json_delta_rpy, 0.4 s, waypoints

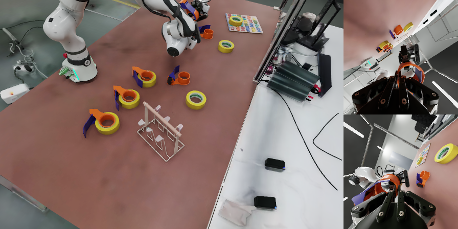R 454 47 225, -6 100 1, 42 3 -90, 9. L 413 75 237, 5 -100 0, 82 4 57, 8. Camera 851 -1134 873, -22 55 -80, 89 45 6

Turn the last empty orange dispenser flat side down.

{"right": {"position": {"x": 0.3, "y": 0.2, "z": -0.4}, "rotation": {"roll": -0.2, "pitch": -0.1, "yaw": 0.0}, "grip": 0.00}, "left": {"position": {"x": -1.8, "y": -3.2, "z": 0.6}, "rotation": {"roll": -0.1, "pitch": 0.0, "yaw": -0.5}, "grip": 0.47}}
